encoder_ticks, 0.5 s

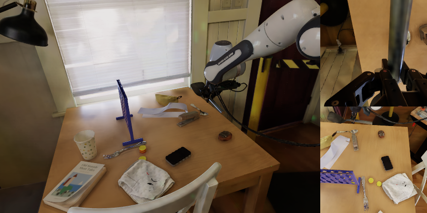R joints -23 50 -16 -82 10 147 13, 645 -470 96, 18 -23 -96, 78 63 -1, 20. Camera 418 521 595, 43 -77 -47, -89 -45 -7
1787,2612,1871,1115,2156,3720,2200,20

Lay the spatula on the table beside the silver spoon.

1704,2781,1912,1363,2165,3643,2130,0
